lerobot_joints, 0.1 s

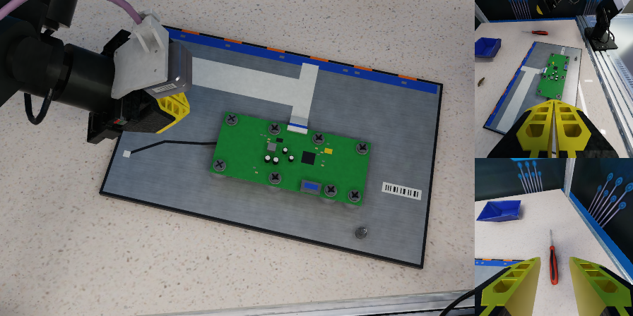R joints -17 56 21 2 1 0, 298 -387 123, 81 -23 -54, -27 -96 1, 40. L joints -19 88 62 -40 48 59, 260 63 166, -4 -79 -61, -100 5 0, 0. Camera -19 31 711, 37 -5 -93, -8 -100 2
{"right_j1.pos": -16.8, "right_j2.pos": 55.6, "right_j3.pos": 21.4, "right_j4.pos": 1.6, "right_j5.pos": 0.9, "right_j6.pos": 0.3, "right_grip.pos": 43, "left_j1.pos": -19.5, "left_j2.pos": 88.4, "left_j3.pos": 62.3, "left_j4.pos": -40.0, "left_j5.pos": 47.8, "left_j6.pos": 59.5, "left_grip.pos": 0}

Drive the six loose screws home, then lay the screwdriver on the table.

{"right_j1.pos": -16.4, "right_j2.pos": 55.4, "right_j3.pos": 21.3, "right_j4.pos": 3.9, "right_j5.pos": 0.0, "right_j6.pos": -0.2, "right_grip.pos": 43, "left_j1.pos": -19.5, "left_j2.pos": 88.4, "left_j3.pos": 62.3, "left_j4.pos": -40.0, "left_j5.pos": 47.8, "left_j6.pos": 59.5, "left_grip.pos": 43}
